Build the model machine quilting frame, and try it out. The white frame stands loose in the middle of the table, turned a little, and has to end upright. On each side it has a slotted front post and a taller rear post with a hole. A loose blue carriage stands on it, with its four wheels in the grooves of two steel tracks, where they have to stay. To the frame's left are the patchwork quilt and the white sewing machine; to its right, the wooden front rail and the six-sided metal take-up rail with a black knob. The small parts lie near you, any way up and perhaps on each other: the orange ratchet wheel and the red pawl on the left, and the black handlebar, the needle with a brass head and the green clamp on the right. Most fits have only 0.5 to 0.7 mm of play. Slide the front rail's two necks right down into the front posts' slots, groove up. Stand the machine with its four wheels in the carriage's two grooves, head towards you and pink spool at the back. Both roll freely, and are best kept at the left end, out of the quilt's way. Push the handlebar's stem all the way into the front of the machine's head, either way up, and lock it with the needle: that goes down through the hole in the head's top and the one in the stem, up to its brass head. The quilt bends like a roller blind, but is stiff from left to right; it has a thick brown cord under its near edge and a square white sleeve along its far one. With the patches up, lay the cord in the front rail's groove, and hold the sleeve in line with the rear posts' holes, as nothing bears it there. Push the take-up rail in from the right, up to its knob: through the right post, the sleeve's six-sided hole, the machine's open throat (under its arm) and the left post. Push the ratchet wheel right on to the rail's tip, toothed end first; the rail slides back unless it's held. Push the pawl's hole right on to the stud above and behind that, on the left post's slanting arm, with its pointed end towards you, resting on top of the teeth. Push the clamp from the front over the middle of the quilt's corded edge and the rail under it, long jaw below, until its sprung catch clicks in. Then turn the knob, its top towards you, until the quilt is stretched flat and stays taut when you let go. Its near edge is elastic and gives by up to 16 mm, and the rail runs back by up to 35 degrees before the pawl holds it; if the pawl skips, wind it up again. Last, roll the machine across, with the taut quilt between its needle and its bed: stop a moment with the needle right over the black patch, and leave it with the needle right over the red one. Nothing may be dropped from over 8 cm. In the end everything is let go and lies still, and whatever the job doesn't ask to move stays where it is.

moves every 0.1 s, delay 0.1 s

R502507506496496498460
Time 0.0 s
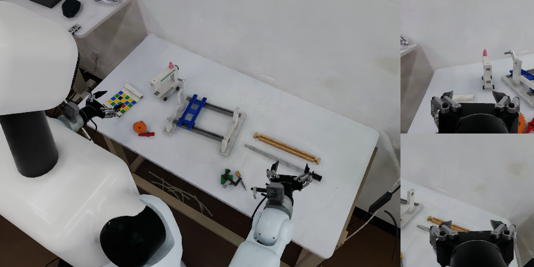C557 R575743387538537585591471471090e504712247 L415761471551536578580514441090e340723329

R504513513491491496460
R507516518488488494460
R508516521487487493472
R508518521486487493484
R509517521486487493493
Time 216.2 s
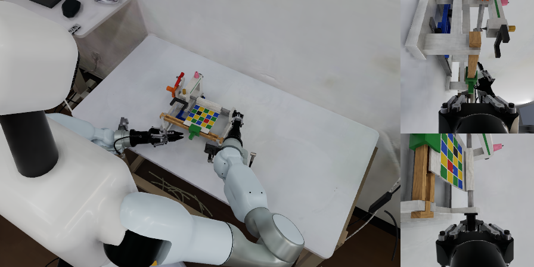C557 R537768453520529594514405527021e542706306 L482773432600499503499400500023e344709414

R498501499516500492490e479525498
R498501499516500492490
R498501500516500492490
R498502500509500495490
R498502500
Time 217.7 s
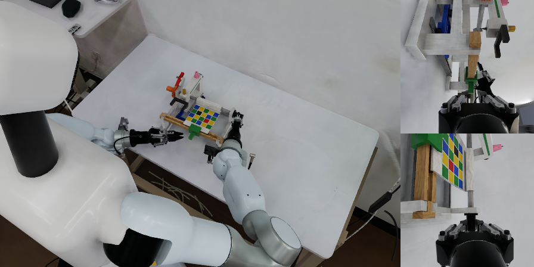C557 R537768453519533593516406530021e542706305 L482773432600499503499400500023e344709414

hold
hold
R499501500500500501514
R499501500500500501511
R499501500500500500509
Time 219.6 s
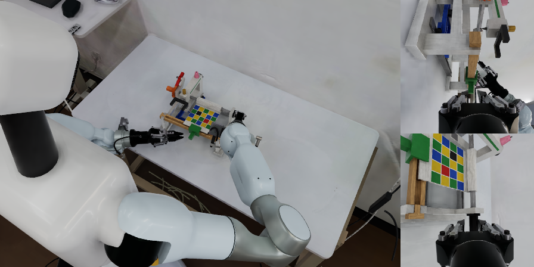C557 R536770452509567574533428561032e547698312 L482773432600499503499400500024e344709414

R501497502485500508500
R501497502485500508500
R501498503485500507500
R501498503485500507500
R500498503486500508500
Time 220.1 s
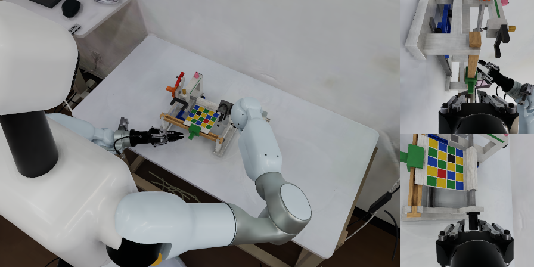C557 R536770451498586552541454578032e547692325 L482773432600499503499400500024e344709414

R499497503486500508500
R499498503485500508500
R499498504485500508500
R499498504492500504500
R499497505
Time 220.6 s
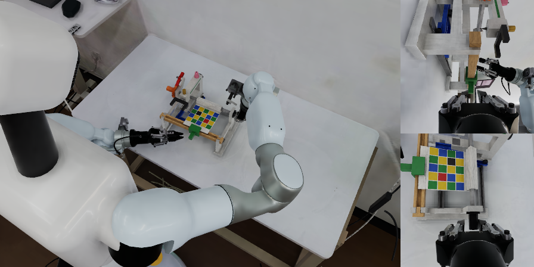C557 R536770452486594530546479586032e545687339 L482773432600499503499400500024e344709414

hold
hold
hold
R500499500500500500468
R500499500500500500468
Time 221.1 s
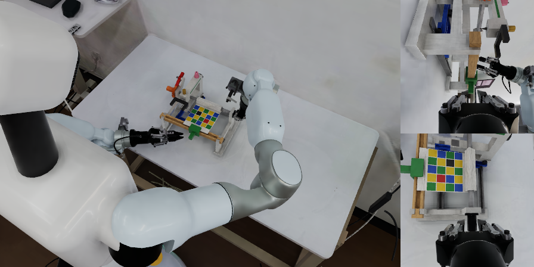C557 R536770452487594531546478586021e544686340 L482773432600499503499400500024e344709414

R500500499499500500479
R500500499499500500479
R500500499500500500479
hold
hold
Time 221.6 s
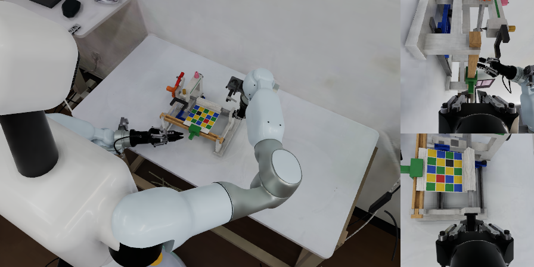C557 R536770452487594530546479586021e544686340 L482773432600499503499400500024e344709414

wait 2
R499500500506500497490
R499500501513500493490
R499500500517499492490
R499500500517499492490
R499500500517500492490
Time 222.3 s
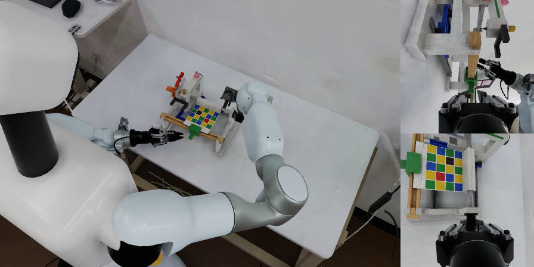C557 R536769452497587549542457580021e547691328 L482773432600499503499400500024e344709414

R499500500517500491490
R499500499517500491490
R499500499516500492490
R499500499516499492490
R499500499516499492490e491520474
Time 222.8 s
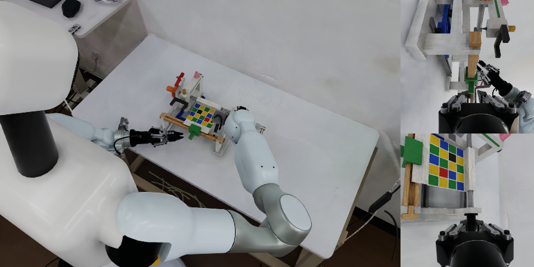C557 R536769453509568572533429563021e547698314 L482773432600499503499400500024e344709414

R499500499517500492490e489521476
R498501499517500492490
R498501499514500493490
R499501499512500494490
R499501499511500495490
